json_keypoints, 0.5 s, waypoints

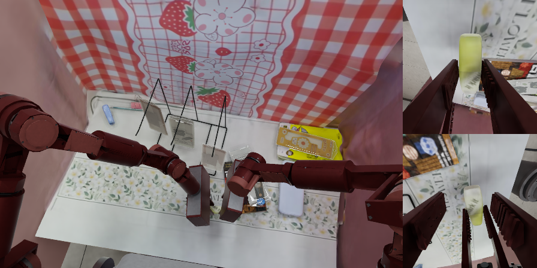R 297 -87 147, -18 17 -97, -98 6 20, 47. L 282 -44 122, -11 -33 -94, 98 12 -16, 24. Camera 85 -44 1146, 41 6 -91, 14 -99 0
{"right": {"points": [318.8, -108.2, 262.9, 330.0, -89.6, 140.1, 264.1, -85.2, 153.3]}, "left": {"points": [296.1, -4.8, 234.7, 304.2, -41.6, 118.6, 260.7, -46.8, 125.8]}}

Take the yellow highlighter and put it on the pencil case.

{"right": {"points": [313.7, -91.1, 266.2, 324.9, -74.0, 143.2, 258.7, -81.8, 154.6]}, "left": {"points": [296.0, -4.8, 234.7, 300.8, -42.0, 119.2, 264.0, -46.4, 125.2]}}
